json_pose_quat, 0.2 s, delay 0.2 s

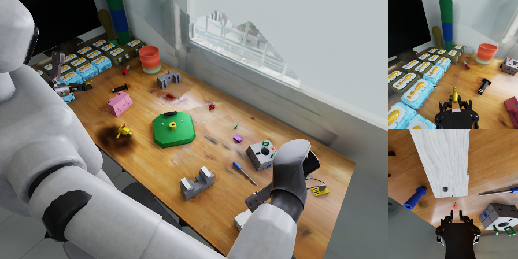R 459 -486 43, 23 -9 -97, 35 94 0, 20. L 270 516 61, 76 41 -50, 48 -88 1, 20. Camera 49 -447 735, 45 43 -78, 69 -73 0
{"right": {"position": [0.459, -0.486, 0.043], "rotation": [0.124, 0.175, 0.977, -0.023], "gripper": 0.020}, "left": {"position": [0.270, 0.516, 0.061], "rotation": [0.122, -0.839, -0.216, -0.484], "gripper": 0.020}}

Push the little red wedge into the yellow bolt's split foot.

{"right": {"position": [0.463, -0.489, 0.034], "rotation": [0.124, 0.176, 0.976, -0.024], "gripper": 0.019}, "left": {"gripper": 0.000}}
